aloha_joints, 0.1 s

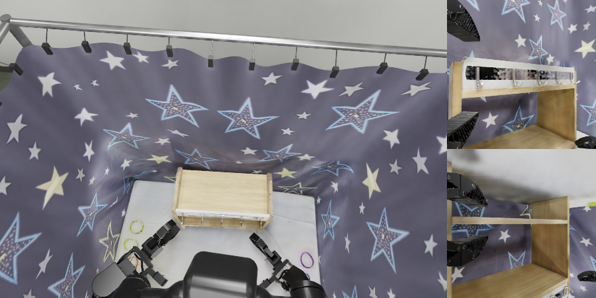R joints 18 -26 15 -67 97 -25 -57, 272 -150 102, 71 70 -1, 0 1 100, 47. L joints 53 24 21 -127 -73 -39 22, 272 173 350, 76 -65 0, 1 0 -100, 105. Camera 72 7 1406, 45 1 -89, 6 -100 2
[0.922, 0.419, 0.364, -2.214, -1.268, -0.686, 0.376, 1.00, 0.315, -0.450, 0.262, -1.177, 1.689, -0.432, -0.998, 0.45]

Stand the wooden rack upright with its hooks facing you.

[0.942, 0.424, 0.384, -2.216, -1.266, -0.695, 0.392, 0.99, 0.330, -0.460, 0.257, -1.182, 1.684, -0.434, -1.009, 0.46]
